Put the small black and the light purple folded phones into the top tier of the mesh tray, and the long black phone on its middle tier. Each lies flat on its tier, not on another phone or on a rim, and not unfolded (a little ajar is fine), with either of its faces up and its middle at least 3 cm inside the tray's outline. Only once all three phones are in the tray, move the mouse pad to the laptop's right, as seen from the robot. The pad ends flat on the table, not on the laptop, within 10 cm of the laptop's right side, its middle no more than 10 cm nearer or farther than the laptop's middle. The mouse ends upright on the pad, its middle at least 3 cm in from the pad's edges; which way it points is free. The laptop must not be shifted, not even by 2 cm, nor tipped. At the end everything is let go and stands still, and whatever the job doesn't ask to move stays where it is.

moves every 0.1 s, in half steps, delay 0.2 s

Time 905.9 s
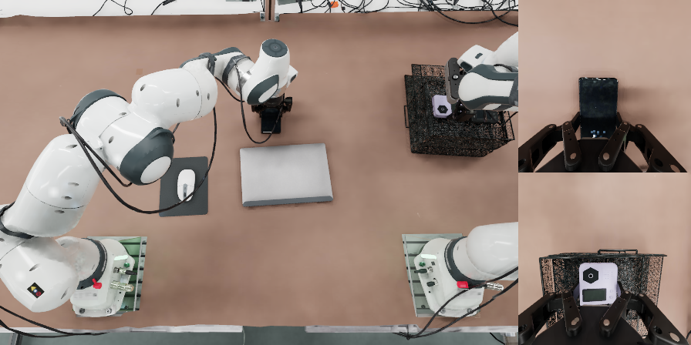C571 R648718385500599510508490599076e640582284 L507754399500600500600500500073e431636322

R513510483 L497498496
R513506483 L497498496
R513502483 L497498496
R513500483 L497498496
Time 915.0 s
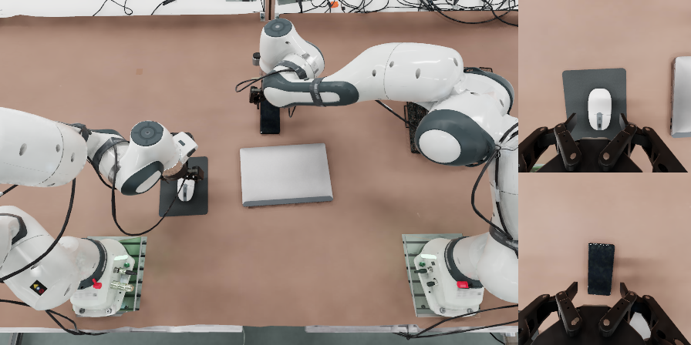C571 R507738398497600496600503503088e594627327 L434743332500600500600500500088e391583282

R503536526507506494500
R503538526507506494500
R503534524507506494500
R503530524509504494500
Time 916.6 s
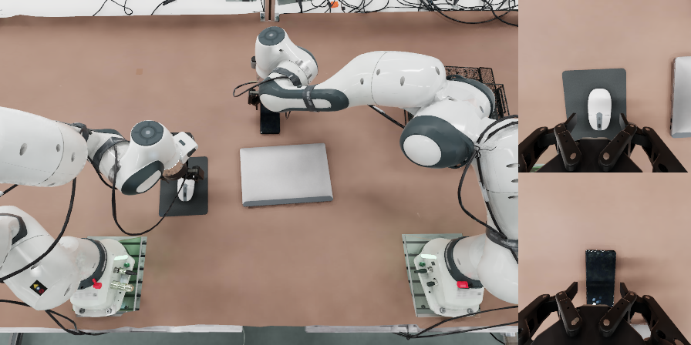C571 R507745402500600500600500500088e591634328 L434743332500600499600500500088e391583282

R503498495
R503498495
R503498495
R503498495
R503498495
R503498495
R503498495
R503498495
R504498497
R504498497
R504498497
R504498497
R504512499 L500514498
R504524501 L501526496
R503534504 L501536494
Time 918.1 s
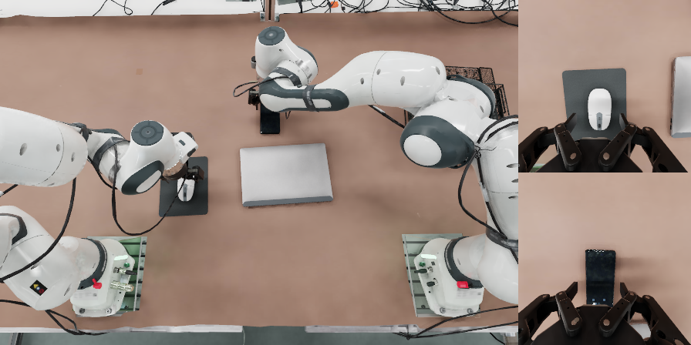C571 R507745401501600500600499500088e591634328 L434743332499600499600501500088e392583283

R502534508 L503536495
R496536511 L506536499
R492536512 L508530500
R489538515503500505500 L509528502
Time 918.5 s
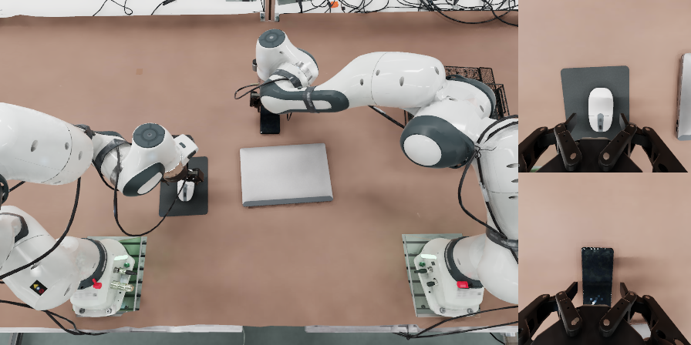C571 R509748400502600498600498500088e591634328 L433747331499600498600501500088e394584285

R489538515503500505500 L509526502
R489538515 L509526502
R489534515 L509524502
R489528515 L509518502
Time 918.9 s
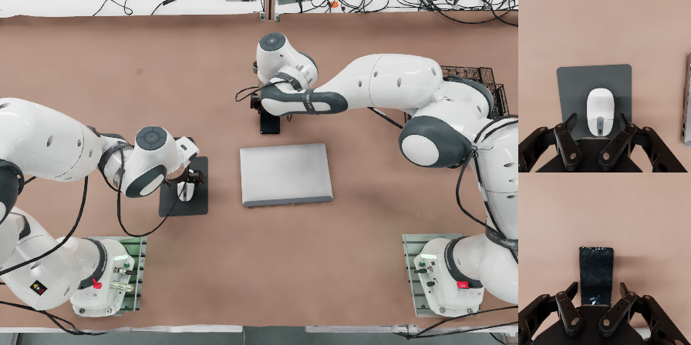C571 R509751400502600498600498500088e591636329 L433751331499600498600501500088e397586289

R489522515 L509512502
R487518515 L507506503
R487516515 L506504501
R489516515 L506502499
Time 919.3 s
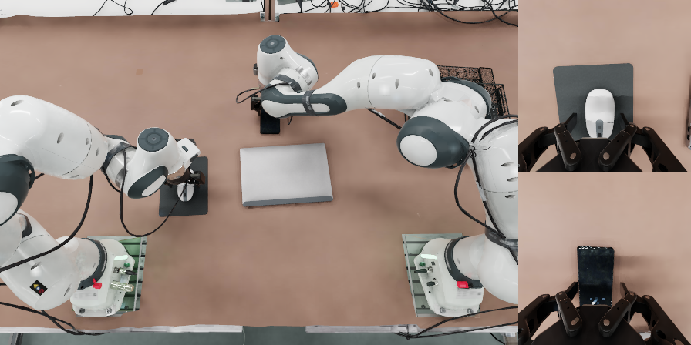C571 R509752400502600498600498500088e591636329 L434752331499600498600501500088e398587291

R489516515 L504502497
R491516514 L501502496
R492512512 L501500496
R494506509 L501500494
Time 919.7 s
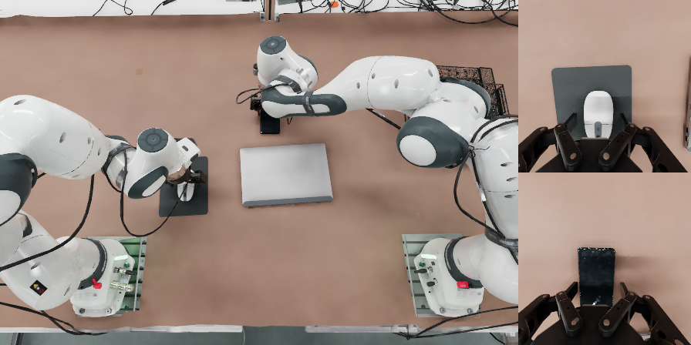C571 R508753400501600499600499500088e590637329 L434753332500600499600500500088e399587291

R493500507 L499498496
R495496505
R498496500
hold
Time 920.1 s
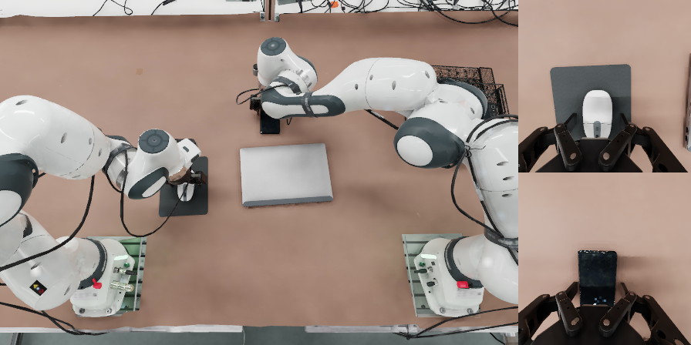C571 R508755402500600500600500499088e590639329 L435753331500600499600500500088e399587291

R501500496
R501500496
R501500496
R503500495
R504500497
R504500497
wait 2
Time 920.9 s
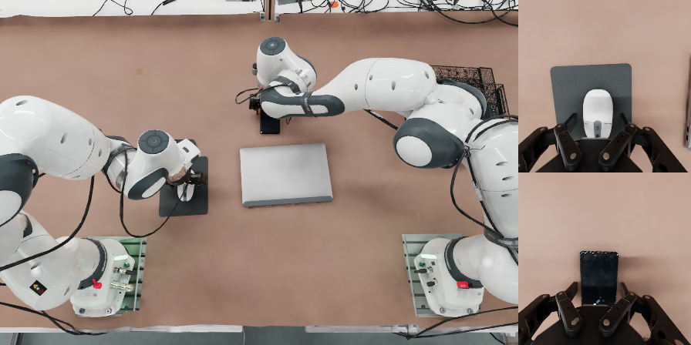C571 R507754402500600500600500500088e590639329 L435753331499600499600501500088e399588291

hold
R500498500500502500460 L500498500502500500460
R500498500500502500460 L500498500502500500460
R500498500500502500460 L500498500502500500460
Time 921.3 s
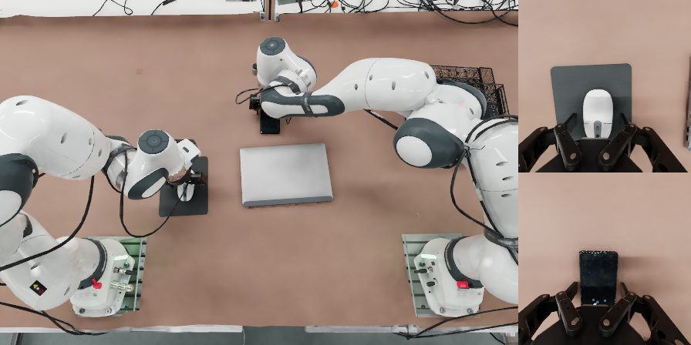C571 R508754402500600500600500500088e590639329 L434753331500600499600500500087e399588291

R502498500500502500460 L500498498500502500460
R500498500500502500460 L502498498500502500460
R500498500500502500460 L502498498500500500460
L502498498500500500460
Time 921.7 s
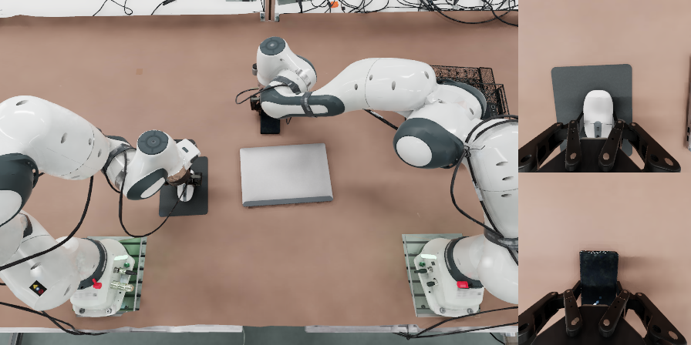C571 R508754402500600500600500500073e590639329 L434753331500600500600500500058e399587291

hold
hold
hold
hold
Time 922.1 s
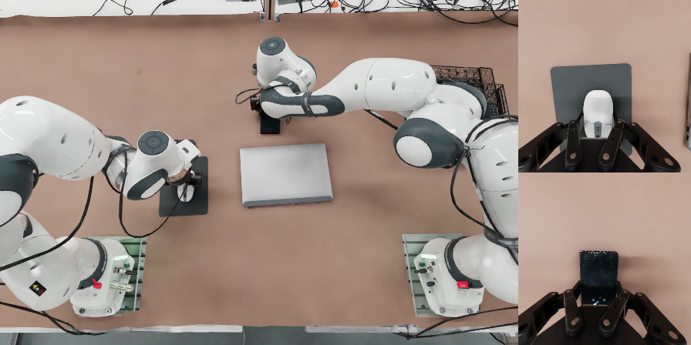C571 R508754402500600500600500500073e590639329 L435753331500600500600500499058e399587291

hold
hold
hold
hold
hold
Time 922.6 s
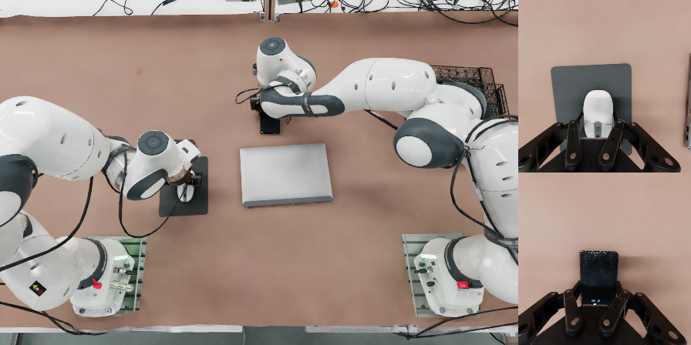C571 R508754402500600500600500499073e590638329 L435753331500600500600500500058e398587290

hold
R502478500 L498480502
R502456502 L498458502
R517422505 L485430515
R532392506 L471406530
R553386508 L452410546
R573394506 L439424559
R584410499 L432444565
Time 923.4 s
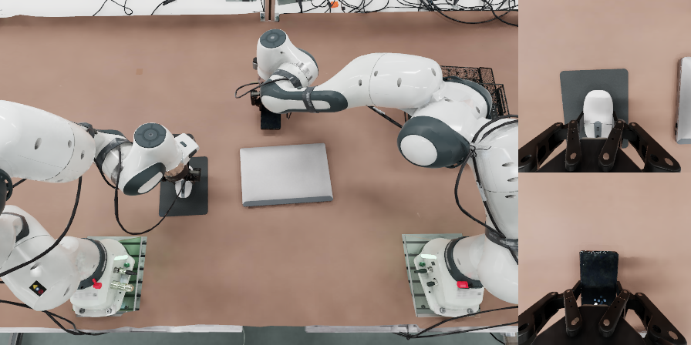C571 R509744404501600501600499498073e592633329 L433743334499600500600501501058e391584283

R569438490495498503490 L445468550
R571452488495496503490 L446482554
R573456487493496506490 L445490560
R578456490493496506490 L439492572498506500490
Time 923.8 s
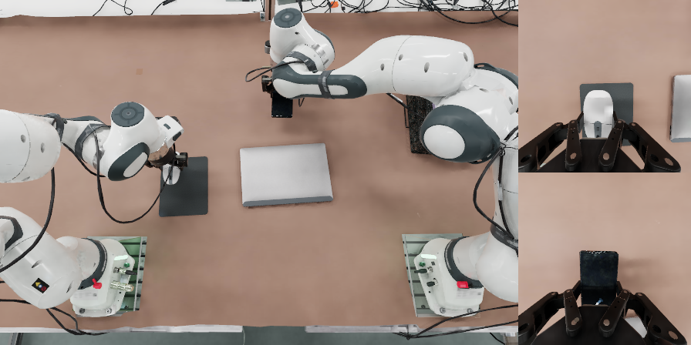C571 R521733408503600502600497496073e598623327 L424735342500600501600500502058e383581277

R564460491495496507490 L450492565
R566460495495496507490 L447496572
R568460494498496509490 L446500574496504503490
R577460497498496509490 L439504584496504503490
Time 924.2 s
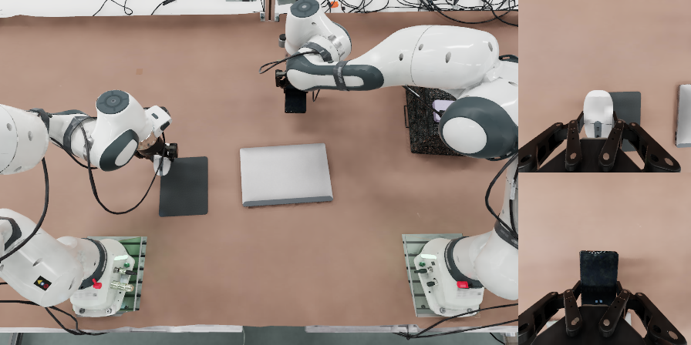C571 R532729410504600501600496496073e604617326 L417734349501600501600499502058e381581278

R562466495498496509490 L447508572496504503490
R567464497498496509490 L446514576497504505490
R569464498498496509490 L445520579495504505490
R576462503498496509490 L438520586495504505490
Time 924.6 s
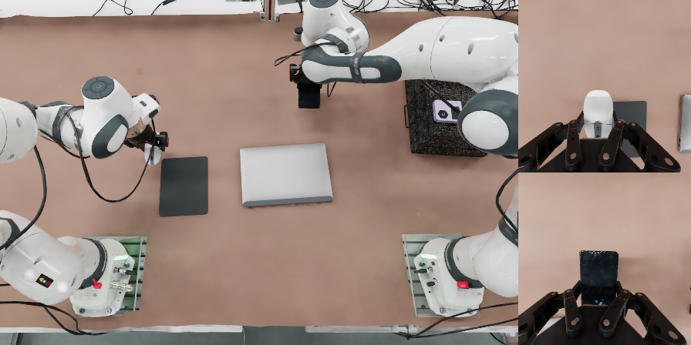C571 R543725412504600500600496495073e609612325 L409731358502600502600498502058e380582280

R561468500500496510490 L446522576495504503490
R566466501500496510490 L445522579495504503490
R570464502500496508490 L443524581495504503490
R578462502500496508490 L438522586494504501490
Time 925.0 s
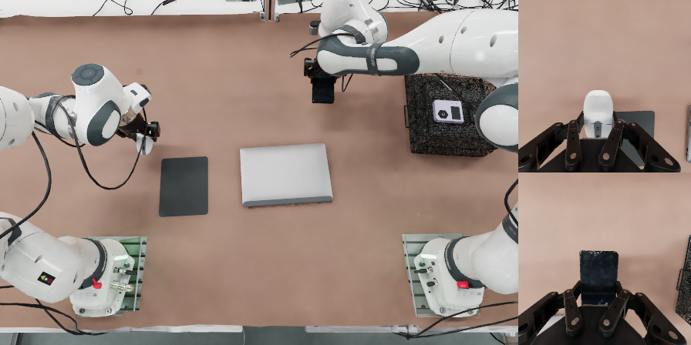C571 R554722414504600500600496495073e614607324 L402731367501600502600499502058e381583284

R564466501500496508490 L450524574494504501490
R566464501500496508490 L446528576494504501490
R568464503502496508490 L445534579494502501490
R577462505502496508490 L440536586494502501490
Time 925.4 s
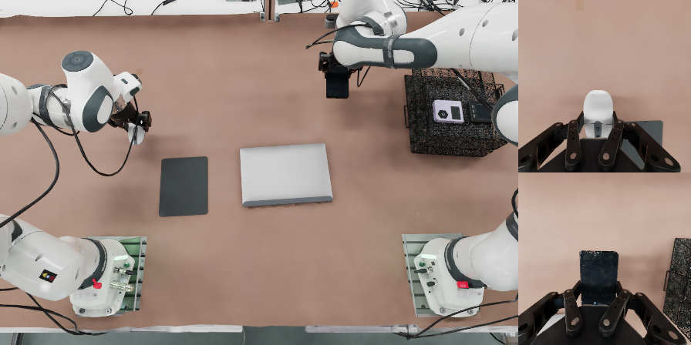C571 R565718417503600499600496494073e619604322 L394731375500600502600500501058e382584290

R564466501502496508490 L448536574494502501490
R566466503500498508490 L450548574494504501490
R568464503500498508490 L451558571494504501490
R577462505500496508490 L446568576494504499490
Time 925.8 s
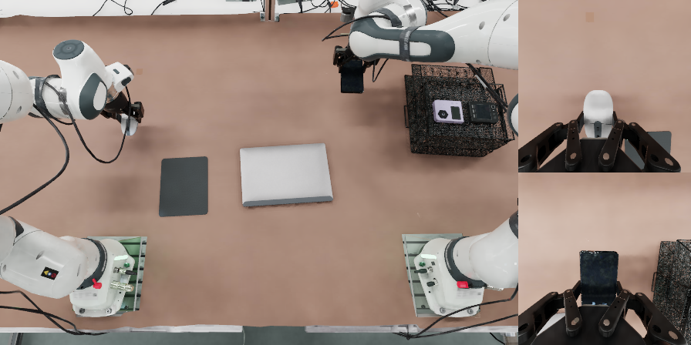C571 R577715419503600500600496494073e623601320 L386732384500600502600500502058e383586297

R562466502500496508490 L456564566494504499490
R566466501499496506490 L464572556494504499490
R569466500499496506490 L475580548496504499490
R578464502499496506490 L482586542
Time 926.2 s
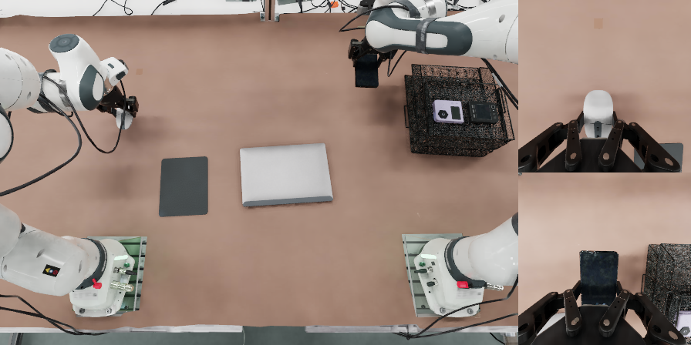C571 R588712422503600500600497493073e627599319 L379737391499600502600501502058e384590304

R561470500500496508490 L489578537
R566470501500496508490 L492574532
R567472501500496508490 L495570527
R578472502499496506490 L499568525
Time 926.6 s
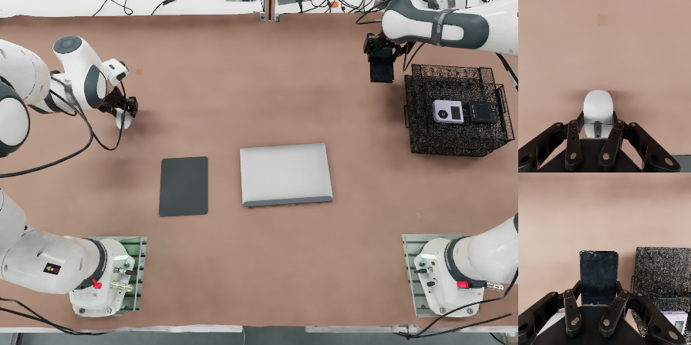C571 R599709425503600500600497493073e630598318 L377744394499600500600501501058e385594311

R562474502499496506490 L500560520
R564476503499498506490 L500550518
R566478505500498508490 L500542518
R575478509502496508490 L500536518
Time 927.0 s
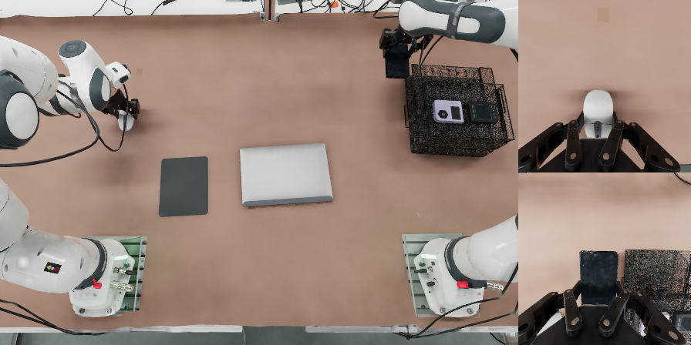C571 R611707427503600499600497492073e633597318 L377748394499600500600501501058e385596314

R561480508502496508490 L500534518
R564480512502496508490 L500534518
R566482513502496508490 L497534515
R573484518502496508490 L498528509
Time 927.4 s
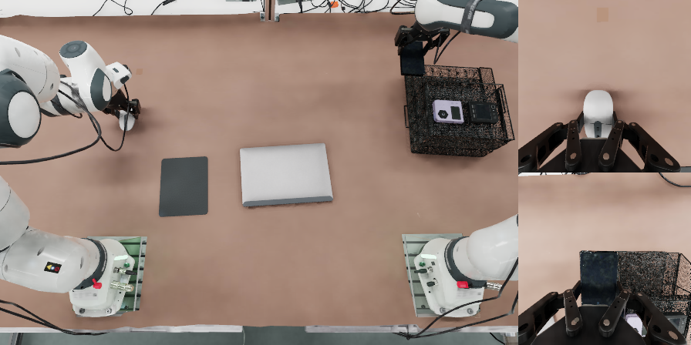C571 R623706428503600499600497491073e636597318 L377749396500600501600500501058e385598316

R558484517502496508490 L498520502
R561488520502496508490 L500508500
R564494524500496508490
R573498526500496508490 L502492498
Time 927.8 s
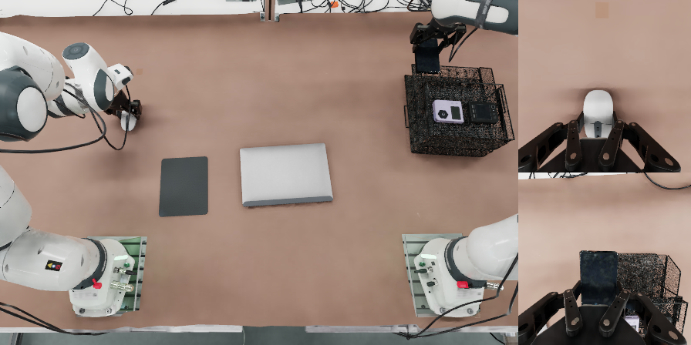C571 R635705430503600500600497491073e639597318 L377754397500600500600500500058e385600319

R559502527500496508490 L501490496
R561506530502496508490 L501492496
R564508534502496508490 L501492496
R573510536502494508490 L501492496
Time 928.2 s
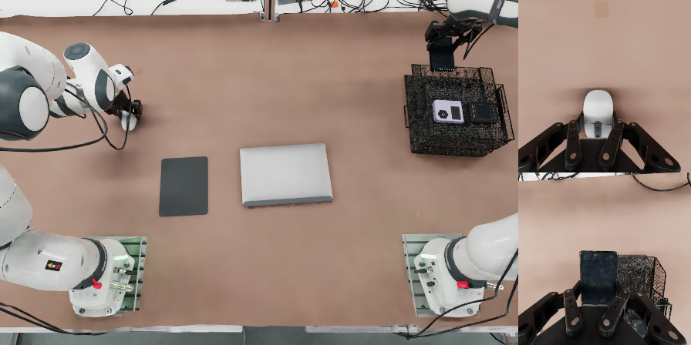C571 R647706432503600499599496490073e642598319 L377754397500600500600500500058e385601320

R560506533502494508490 L501492496
R560518533502496508490 L501492494
R558530533502496508490 L501492494
R564542534502496508490 L500496492
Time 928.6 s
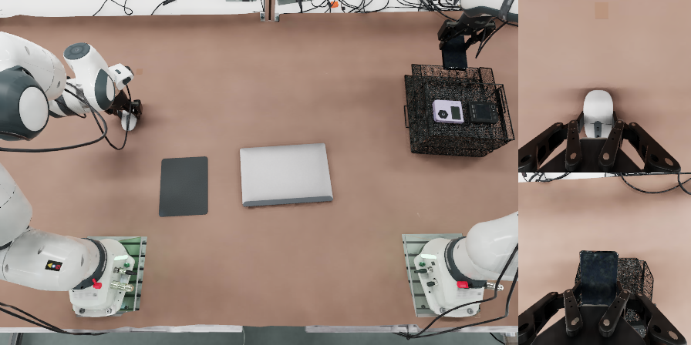C571 R658707434504600499599496490073e646601322 L377753398500600500600500500058e385600320

R547534531502494508490 L500498490
R533550530504494509490 L500500490
R519566531506494509490 L501500494
R506558527506496507490
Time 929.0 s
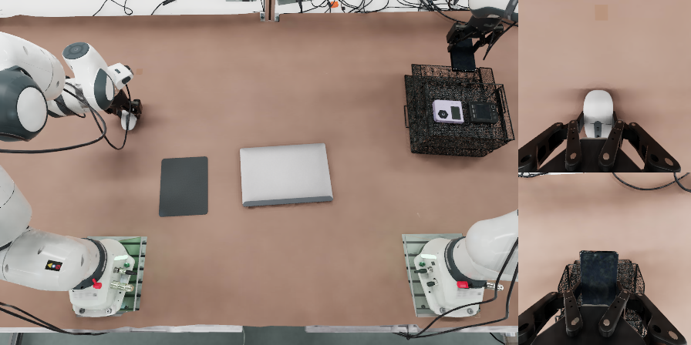C571 R667714435503600497599496490073e648604326 L377753397500600500600500500058e385600319

R500564522506496507490
R498566519506496507490
R496560501506496507490
R496558480506496507490
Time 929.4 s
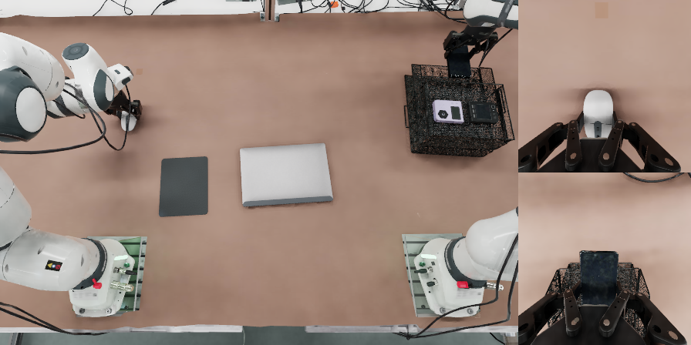C571 R668724436503600497600497491073e650608329 L377753397500600500600500500058e385600319

R493540456506496507490
R492522440505496505490
R491502447505496505490
R491488445507496505490
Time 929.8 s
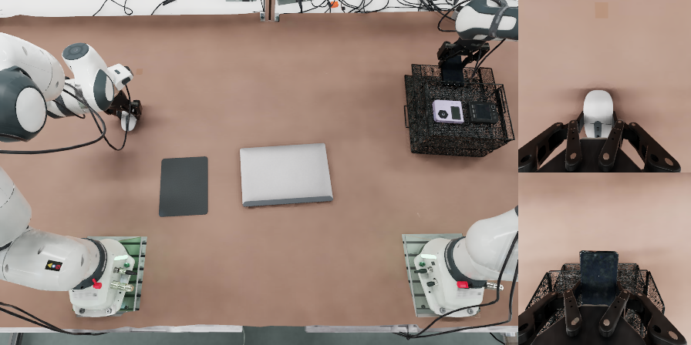C571 R668733433502600497600497491073e650609330 L377753397500600500600500500058e385600319

R492480449507496505490
R494482450507496505490
R494484452505496505490
R495486464505496505490
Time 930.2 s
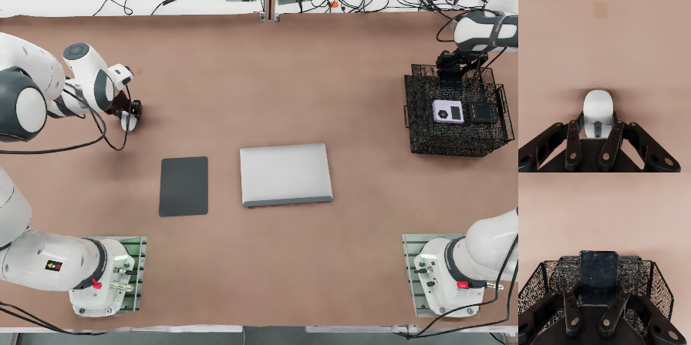C571 R667734426502600497600497491073e650606327 L377753397500600500600500500058e385600319

R495492475505496505490
R496498482507496505490
R497502486507496505490
R498506488507496505490
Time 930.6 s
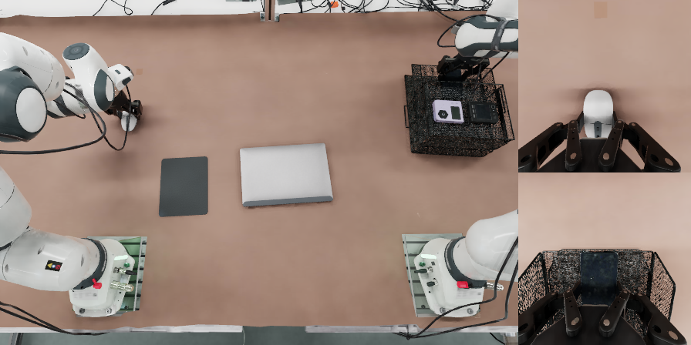C571 R667734422502600497600497491073e649604325 L377753397500600500600500500058e385600319

R498506488505496505490
R498502490505496505490
R497498495505496505490
R498494498507496505490
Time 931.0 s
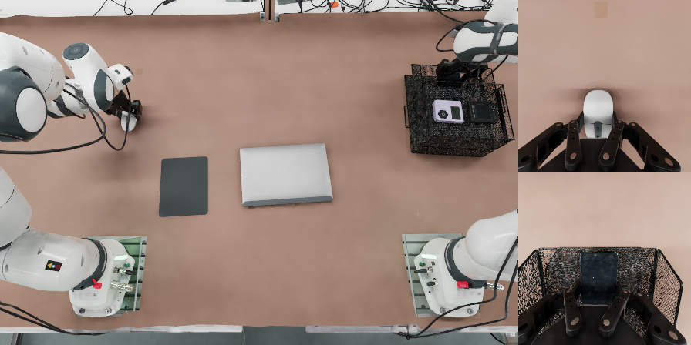C571 R667736420502600497600498491073e649603325 L377753397500600500600500500058e385600319

R498492500507496505490
R498492500507496505490
R498492498507496505490
R497492496505496505490
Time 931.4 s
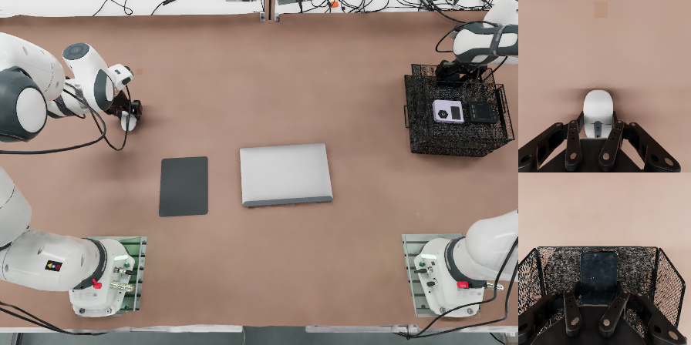C571 R667737420502600497600498491073e649603324 L377753397500600500600500500058e385600319

R497492495
R497492496
R496492499
R494496501
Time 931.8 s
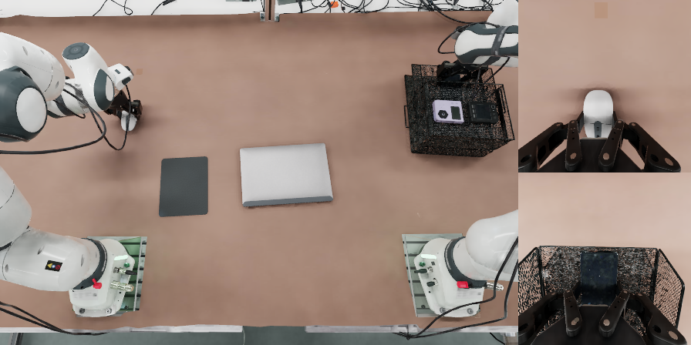C571 R667736420500600500600500493073e650603324 L377752397500600500600500500058e385600319

R494500501
hold
hold
hold
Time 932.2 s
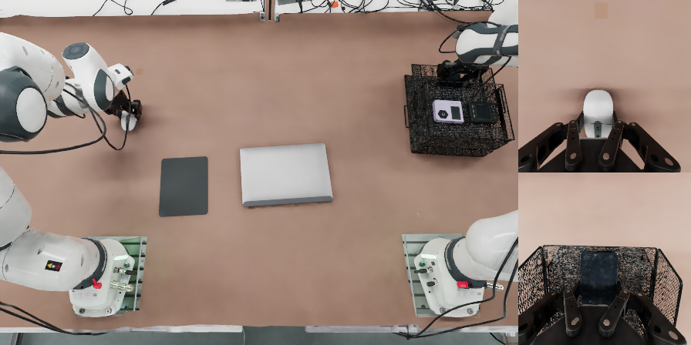C571 R666735420500600500600500493073e650602323 L377752397500600500600500500058e385600319

hold
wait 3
R500502502500500500516 L498500500500500500531
R500502502500500500516 L498500500500500500531
R500502502500500500516 L500500500500500500531
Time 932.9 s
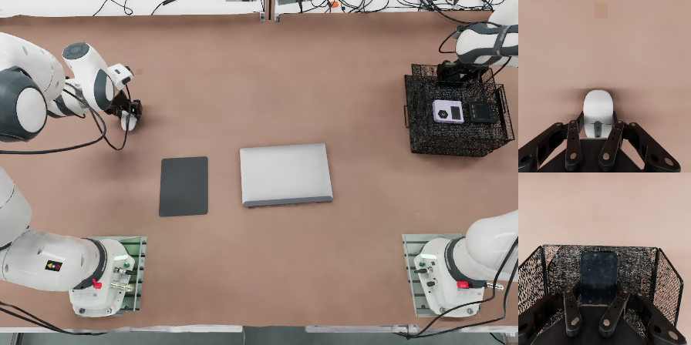C571 R666735420500600500600500493073e650602323 L377752397500600500600500500058e385600319

R500502502500500500513 L500500500500500500522
L500502500498500500509
hold
hold
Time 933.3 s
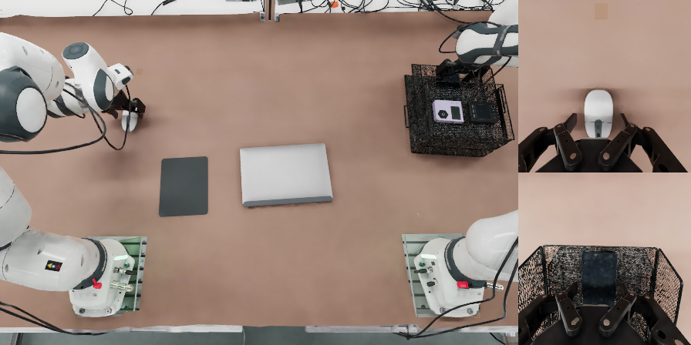C571 R666735420500600500600500493088e650602323 L377752397500600500600500500088e385600319

hold
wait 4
R501484504 L498480500
R501466506 L498458500
R500434510 L500426500
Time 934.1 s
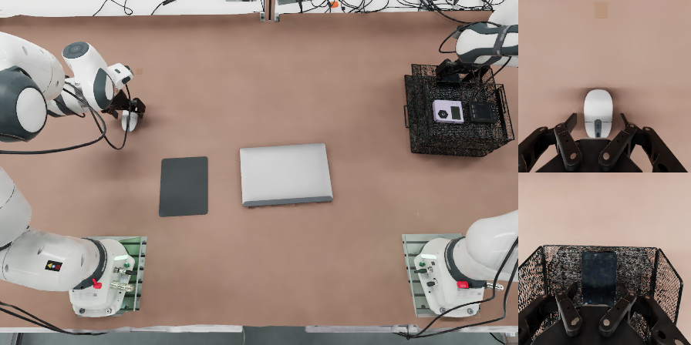C571 R666735420500600500600500493088e650602323 L377752397501600499600499500088e385599318

R500406508 L502398498
R499390506 L503400493
R499386504 L502412489
R498398500 L502434487
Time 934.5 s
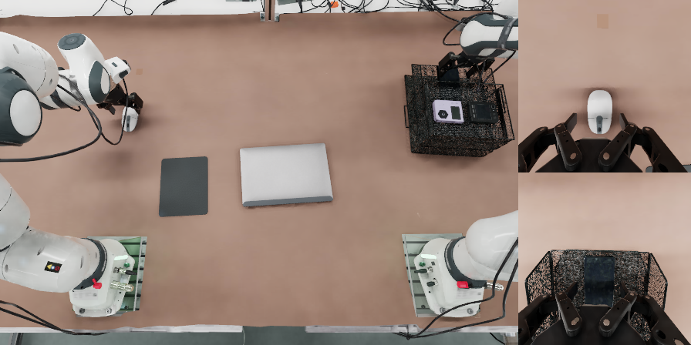C571 R667726423500600501600500493088e649600320 L377743398500600499600500500088e384596314

R499432496 L501462484
R499448494 L500480482
R499458494 L500490482
R499460496 L501494484
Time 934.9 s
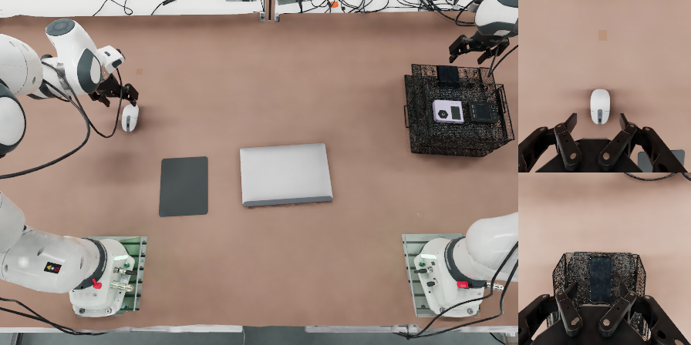C571 R667712425500600502600500493088e648596316 L377735399501600499600499501088e383593309

R499460496 L501492485
R499464496 L499492486
R499468494 L500490488
R498472492 L500492492
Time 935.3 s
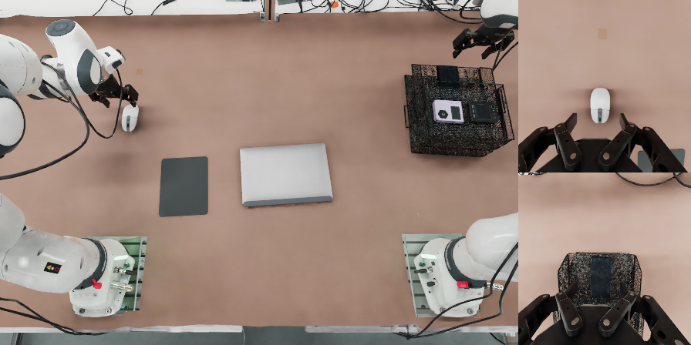C571 R667708426500600501600500493088e648595315 L377736398500600498600500500088e383592309

R498474492 L501494496
R498474492
R500472492
R500478492 L499502504
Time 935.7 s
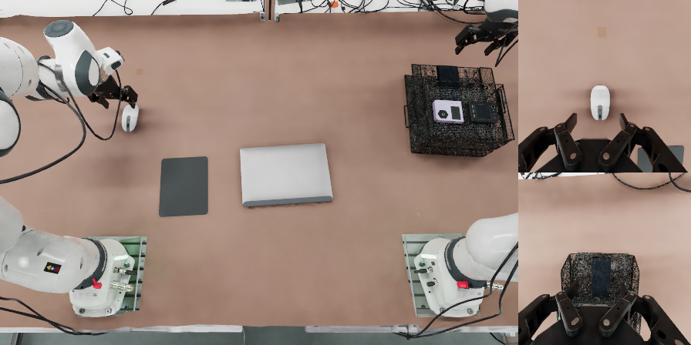C571 R667705426500600501600500493088e648595314 L377734396500600499600500500088e383591307

R500484490 L499504506
R500488490 L499504504
R500492488 L499504504
R500492490 L498504502
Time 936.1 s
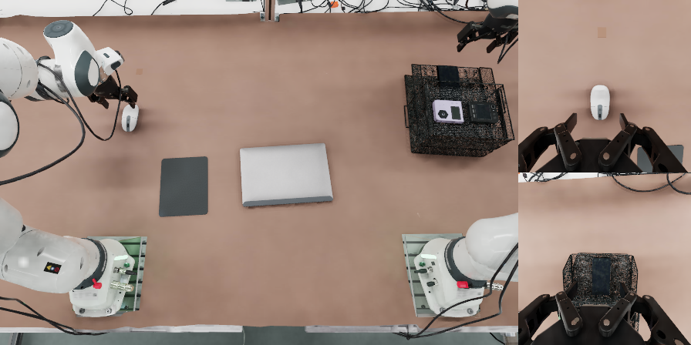C571 R667703426500600501600500493088e648595314 L377734396500600499600500500088e383591307

R500492490 L498504502
R500492492 L498504502
R501494494 L498504502
R501496496 L498504502
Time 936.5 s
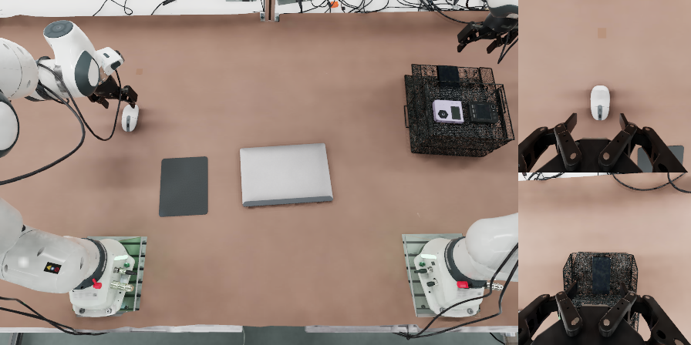C571 R667702426500600500600500493088e648594314 L377734397500600499600500500088e383591307

L498504502
L498504502
L498504502
L498504502
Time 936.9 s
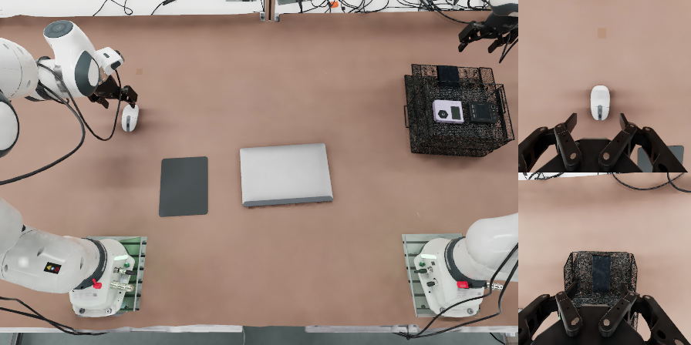C571 R667701425500600500600500493088e648594313 L377734397500600499600500500088e383591307

hold
hold
hold
hold
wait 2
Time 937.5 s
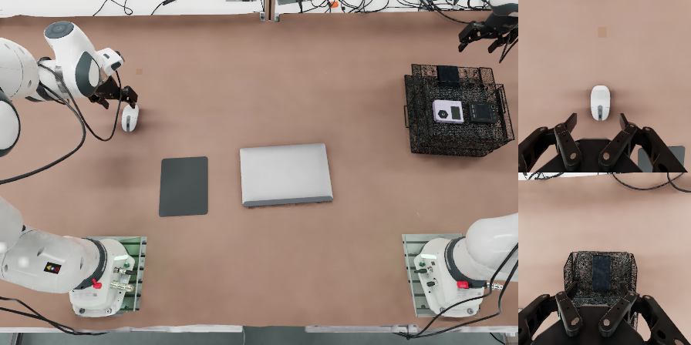C571 R667701425500600500600500493088e648594313 L377735397500600499600500500088e383591307

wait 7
R480502494
R462502483502496500500
R435500472504492499500
R413496465506486499500
R415492462508486498500
